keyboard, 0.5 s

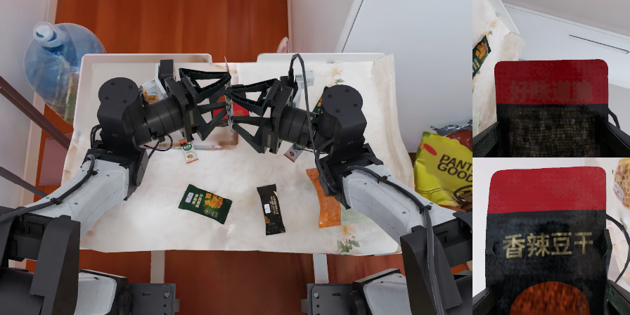R -9 668 313, -93 11 36, 1 96 -28, 70. L -29 677 343, 87 14 47, 0 -96 28, 70. Camera 864, -1 95 32, 100 1 0

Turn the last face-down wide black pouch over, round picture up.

R> x5 L> r1 z28
